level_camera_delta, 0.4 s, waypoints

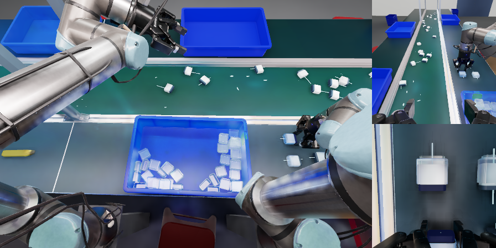R 457 749 269, -9 100 0, -2 0 -100, 43. L -11 416 466, 82 57 -1, -2 0 -100, 75. Camera 765, -1 91 41, 100 1 0

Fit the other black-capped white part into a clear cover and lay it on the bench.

R500501498500500500466 L500500500500500500501
